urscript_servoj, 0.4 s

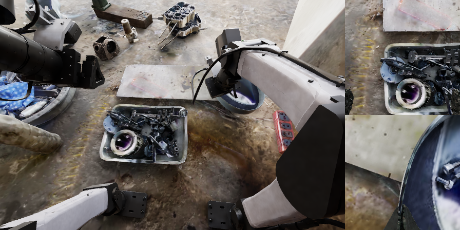R joints 12 105 83 -50 4 -13, 407 -126 109, 32 0 -95, 38 -92 13, 3. L joints 12 77 99 -84 5 11, 274 247 305, 46 1 -89, 0 -100 -1, 94. Camera 58 -7 557, 46 9 -88, 10 -99 -5
servoj([0.2046, 1.8253, 1.4532, -0.8737, 0.0613, -0.2214]) # right
rq_move(247) # right
servoj([0.2148, 1.3459, 1.7237, -1.4742, 0.0936, 0.1971]) # left
rq_move(0) # left

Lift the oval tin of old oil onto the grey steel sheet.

servoj([0.1770, 2.1210, 1.8378, -1.0278, 0.0961, -0.1203]) # right
rq_move(255) # right
